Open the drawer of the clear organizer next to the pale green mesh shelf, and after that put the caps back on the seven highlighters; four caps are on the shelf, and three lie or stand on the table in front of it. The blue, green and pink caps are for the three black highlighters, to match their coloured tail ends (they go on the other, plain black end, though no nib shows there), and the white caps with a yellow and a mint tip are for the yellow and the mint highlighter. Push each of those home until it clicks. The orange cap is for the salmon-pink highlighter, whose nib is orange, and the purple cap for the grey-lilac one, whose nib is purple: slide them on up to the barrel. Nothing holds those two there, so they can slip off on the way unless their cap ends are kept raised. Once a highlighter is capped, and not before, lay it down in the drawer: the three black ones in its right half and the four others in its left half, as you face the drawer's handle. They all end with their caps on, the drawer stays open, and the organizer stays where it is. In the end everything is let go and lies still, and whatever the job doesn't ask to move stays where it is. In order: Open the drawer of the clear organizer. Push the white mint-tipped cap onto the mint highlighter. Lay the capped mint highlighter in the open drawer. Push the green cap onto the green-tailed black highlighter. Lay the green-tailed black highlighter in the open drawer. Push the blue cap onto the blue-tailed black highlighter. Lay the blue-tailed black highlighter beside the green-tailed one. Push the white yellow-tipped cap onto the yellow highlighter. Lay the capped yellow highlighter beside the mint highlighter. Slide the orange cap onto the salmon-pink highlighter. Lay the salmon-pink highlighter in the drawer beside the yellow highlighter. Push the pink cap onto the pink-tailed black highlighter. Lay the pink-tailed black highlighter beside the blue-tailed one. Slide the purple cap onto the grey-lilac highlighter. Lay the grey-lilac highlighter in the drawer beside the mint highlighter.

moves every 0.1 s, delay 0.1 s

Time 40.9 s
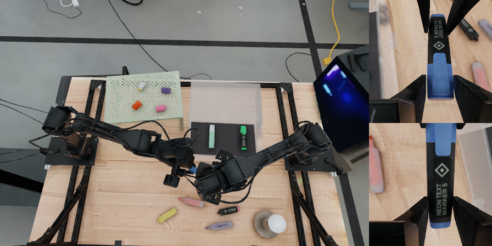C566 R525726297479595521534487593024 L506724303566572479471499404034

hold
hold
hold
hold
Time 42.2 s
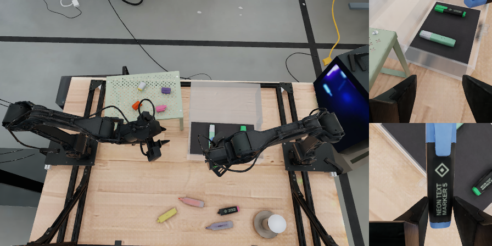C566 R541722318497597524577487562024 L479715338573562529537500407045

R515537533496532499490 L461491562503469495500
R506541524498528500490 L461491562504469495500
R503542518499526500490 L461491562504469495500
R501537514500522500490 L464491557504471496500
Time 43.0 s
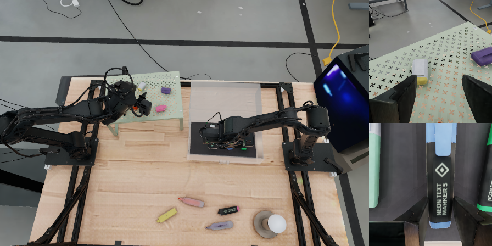C566 R546749336512598517599488499024 L453708381536549579591501458045

R500514505500508500490 L497499504
R500507502500504500490
R500502501
hold
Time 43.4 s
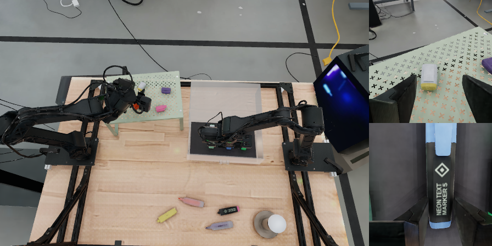C566 R547753337514598516599488490024 L452708383534549581592501461045

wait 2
R500500500500500500514 L499509508500502501500
R500499500500500500510 L498517516500503500500
R499482499501490500508 L500521517500503500500
R496464498502481501500 L502519514500503500500
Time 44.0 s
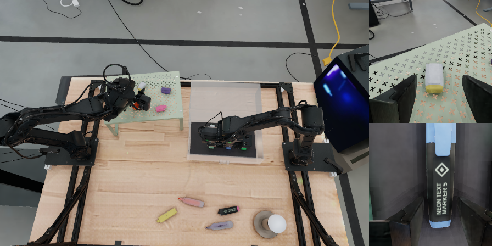C566 R546753338513598516599488491033 L451712387535549580591500459045

R490447490504469502513 L503515510500502500495
R485439483505463503513 L502513507500501501495
R471455466504461504508 L502507503500500500460
R460476454504461505500 L501503501500500500460
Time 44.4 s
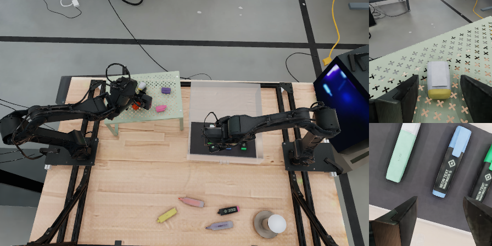C566 R542733332502597524594490533045 L452717390537548579591500458035

R454497447503461505500 L500503500499500501471
R454507446502461505500 L499502500500500501478
R454512446502461505500 L503492488498509501478
R453511445501461506500 L507482476497517502478
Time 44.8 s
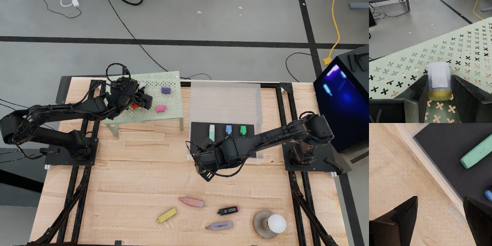C566 R525732312482596523564493577045 L452717390538548579590499457022

R453510445500461506500 L515478454496528503490
R453511445499461506500 L520480440496533504490
R454511444498461506500 L522486432495536505490
R454512444498461505500 L522489431496537505490
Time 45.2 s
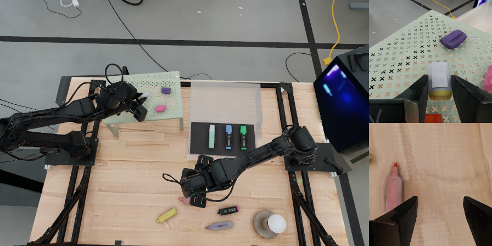C566 R506737290466594508514497599045 L458710371562556556567499426022

R458510448497464505500 L521492430497537505490
R462510453497467504500 L520493430497536506490
R472507464498475503500 L520493430498536506490
R480504474498482502500 L520494430499536506490
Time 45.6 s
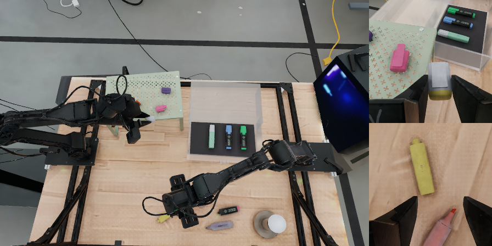C566 R490742271462591485467501594045 L466706344576563517524498403022

R490502488499491501500 L518497436500533506490
R497501497500497500500 L516497442500530506490
L512497458500522504490
L508497469501516502490
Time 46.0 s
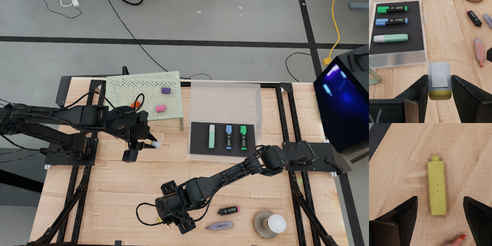C566 R487743266463591480456502590045 L472705320571569484480497402022

L504500486501507501490
L501500495
hold
hold
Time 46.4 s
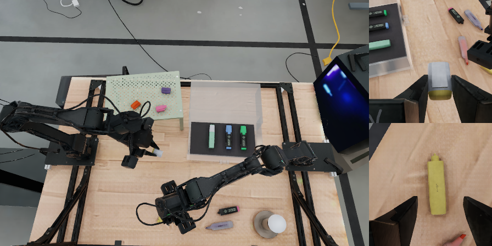C566 R487743266463591480456502590045 L474705315568570478471498404022

hold
R499512499500497500500
R497524499500495500500
R497529499500495500500
R498526498500496500500
R498519498500497500495
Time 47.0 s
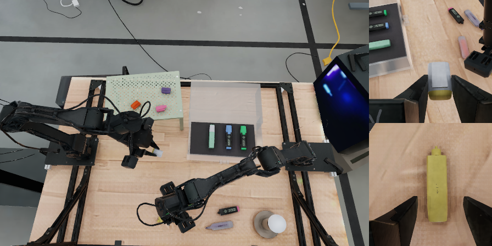C566 R486752266464591478451502587045 L474705315568570478471498404022

R499515499500499500495
R500508500500500500460
R500502500500500500460
R500500500500500500472
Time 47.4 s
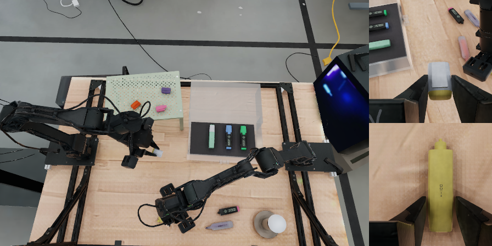C566 R486756266465591477450502586026 L474705315568570478471498404022

R500501500500500500478
R500501500500500500478
R500500500500500500478
hold
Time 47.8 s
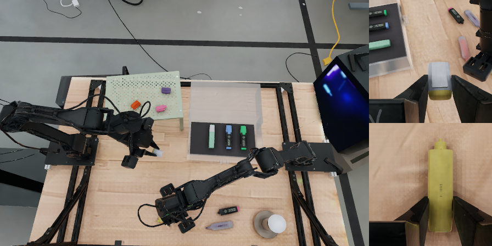C566 R486756266465591477450502586023 L474705315568570478471498404022

hold
R506488505499506502490
R512475511498513504490
R526466523497521506490
R538463533497526508490
R545467539498528509490 L513508496
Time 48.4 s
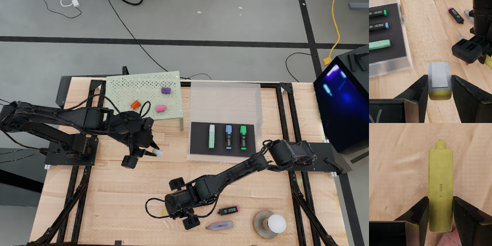C566 R493747272455588483469502595023 L474705315568570478471498404022

R547470539499528509490 L525516492
R545474538499526508490 L535522488
R543477537500525508490 L538524487
R536482531500521507490 L535523488
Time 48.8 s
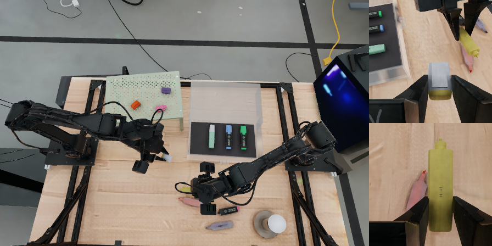C566 R511734287442582503506501600023 L483712311567570477470498405022

R531485526501517506490 L531520490
R522489518501512504490 L523514492
R516493514501509503490 L516510494
R508496507500505501490 L508504497
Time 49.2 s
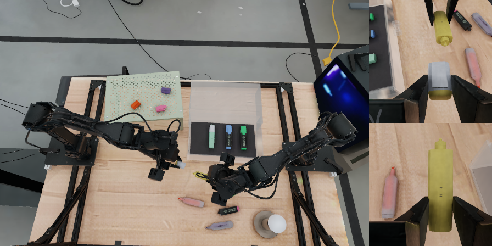C566 R521729295438577516526500597023 L494719307567571478470498405022

R502498502 L503501499
hold
hold
hold
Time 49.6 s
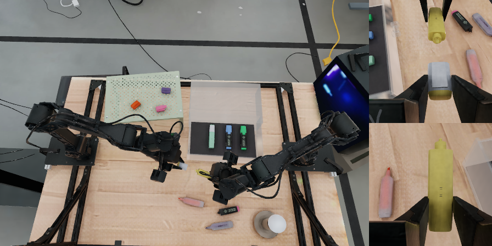C566 R523728297438576519530501595023 L495720307567571478470498405022

hold
L503497499500501500490
L504494499501501500490
L508497498
L510502497
L514504496
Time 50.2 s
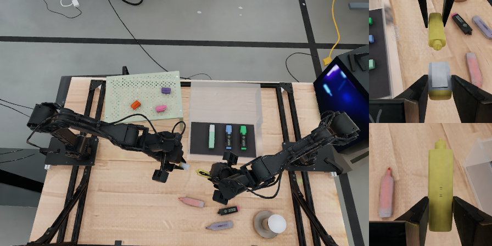C566 R523728297438576519530501595023 L498719306567571477470498405022

L516504496
L516505495
L516505495
L516505495
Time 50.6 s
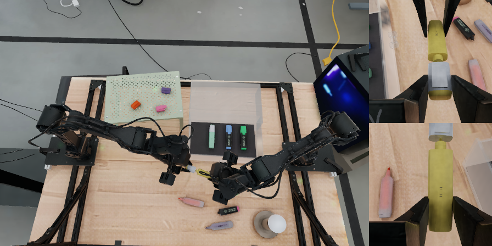C566 R523728297438576519530501595023 L504721304567571478470499405022

L515504496
L513504496
R498497501 L513503496
R497497501 L508502497
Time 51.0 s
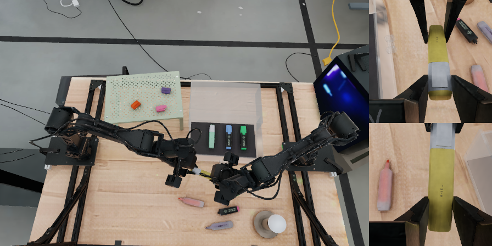C566 R525730296441579518529499596023 L508724302566572478470498405022

R496495501 L505499499
R495493502500501503490 L498496502
R494493502500501504490 L492494504
R494493502500501503490 L490495504
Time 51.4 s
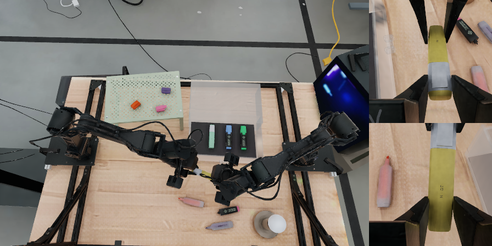C566 R525730296441579518529499596023 L508724302566572478470498405022

R496495501 L491496503
R499497501 L495499501
L498501501
L499502501
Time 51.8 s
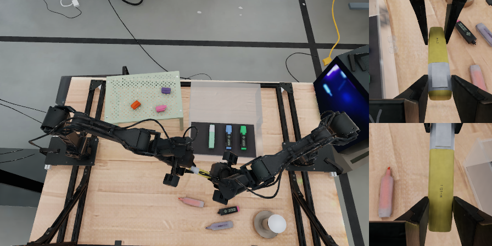C566 R523728297438577519530500595023 L506721303567570478470499405022

L499502500
L499502500
L499502500
L499502500
hold
L499501500500501501524
L499501501500500501524
L500500500500500500521
L502497500500500499505
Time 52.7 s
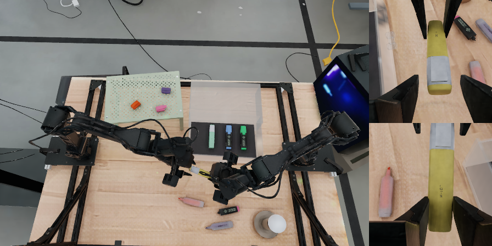C566 R523728297438576519530500595023 L506723303566572478469498405043

hold
hold
hold
L485494509500492498500
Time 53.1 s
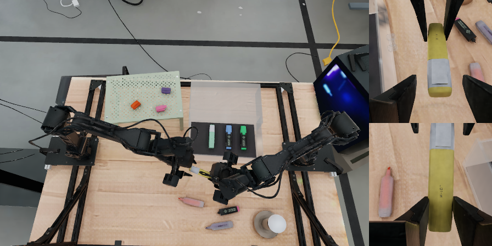C566 R523728297438576519530500595023 L506722303566571478469499405045

L471488519499484497500
R513496502496509500490 L456486535499475495500
R527492506493518499490 L449486545499471494500
R515496528486527499490 L445489552500468493500
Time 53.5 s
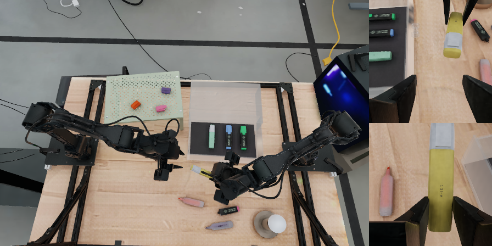C566 R524727297439577520532502595023 L496718310572568490487499401045

R496502549481531499490 L446490552501469493500
R480508555478532502490 L446492553502469494500
R475510550478531504490 L446493553502469494500
R474515546482530506490 L446493555502468494500
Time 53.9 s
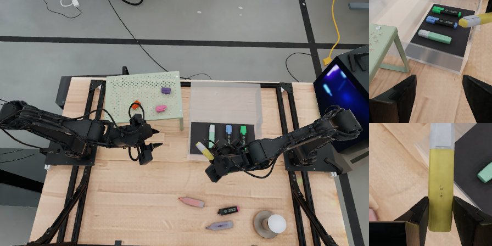C566 R524728315449583524571524566023 L472713334575560529536501407045

R476517543485529507490 L446493555503468494500
R480523537491527505490 L450493550504471495500
R483526533495525503490 L454495546504473496500
R489529525498522501490 L465496534503480497500
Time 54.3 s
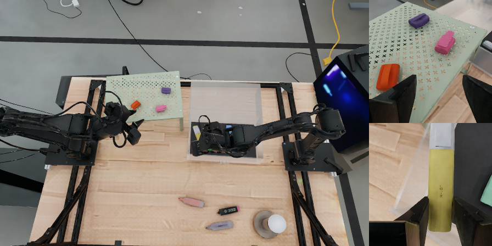C566 R515734330453584528587539531023 L454710352562552558568501427045

R492528519500520501490 L475497525502486498500
R496526513500517501490 L488498511501493499500
R497523509500515501490 L496500504
R499518506500511500490
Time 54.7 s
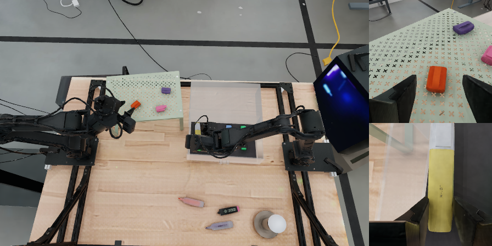C566 R512747338462584540592540503023 L444708363550548572582501443045

R499514504500508500490
R500507502500505500490
R500503501
hold
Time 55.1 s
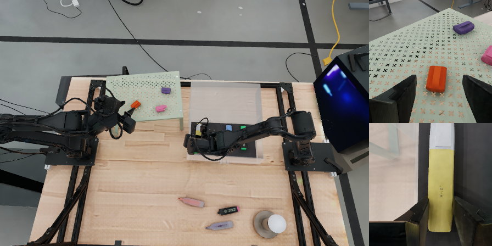C566 R512752340467583544592540494023 L444708363550548572582501443045

hold
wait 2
R500499500500499500514 L503510506500507500500
R500499500500499500511 L506518511500513500500
R504483495498491497509 L508521511501513501500
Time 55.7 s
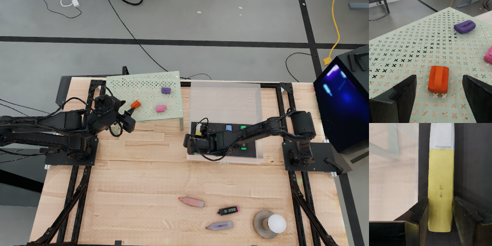C566 R511752340467583544592540494023 L444709364551548571582500442045

R507466490495482495500 L508519510500509500500
R508448478494472491513 L506515508500504500494
R509441468493466489513 L505512506500502500494
R503455449494463488508 L502506503500500500460
